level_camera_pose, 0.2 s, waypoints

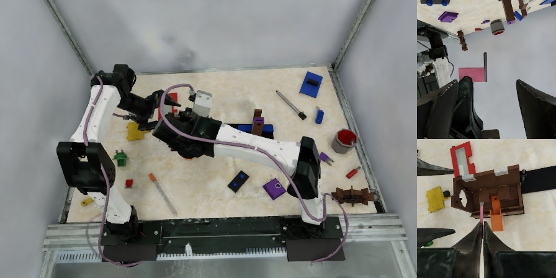R -93 707 469, -4 49 87, 95 30 -13, 3. L -143 709 509, 71 70 7, 16 -26 95, 71. Camera 963, -3 86 51, 100 4 0
R477677367496549587595530487003 L464677377571570507516474595071

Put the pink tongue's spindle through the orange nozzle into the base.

R476674368496548587594531487000 L450676380572569507517473595075
